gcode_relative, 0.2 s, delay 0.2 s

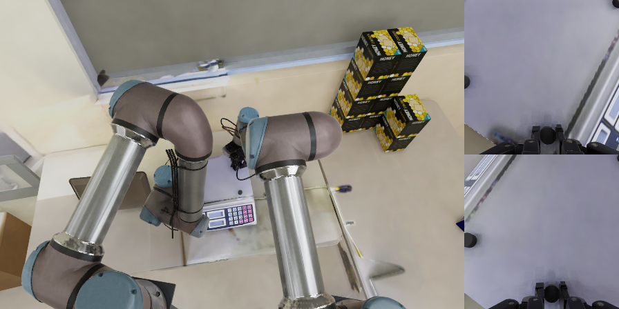R 623 69 110, -16 14 -98, 70 71 -1, 18. L 447 237 106, 15 -14 -98, -69 -72 0, 18. Camera -53 23 1322, 52 5 -85, 9 -100 0

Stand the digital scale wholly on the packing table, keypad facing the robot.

T1 G91 G1 X0.2 Y0.0 Z-1.4 A0.0 B0.0 C0.0 S0.1
T2 G91 G1 X-0.5 Y-0.2 Z-1.2 A0.0 B0.0 C0.0 S0.1
